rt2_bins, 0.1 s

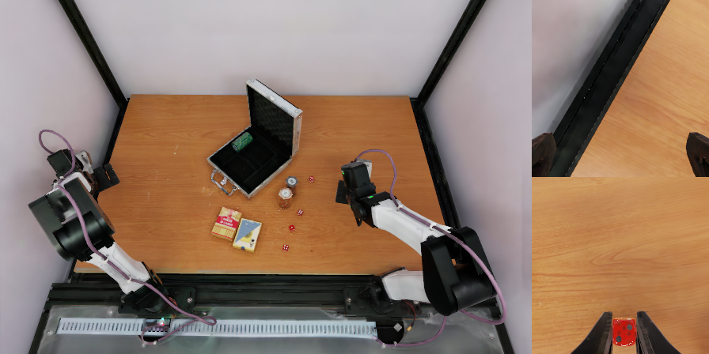R 318 -251 74, 66 -11 -74, -18 -98 -1, 14. L 348 539 57, 55 20 -81, 47 -88 10, 88. Camera -178 1 952, 52 1 -85, 0 -100 -1

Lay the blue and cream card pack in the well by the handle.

0 131 133 131 127 128 132 255 125 122 129 128 128 127 0
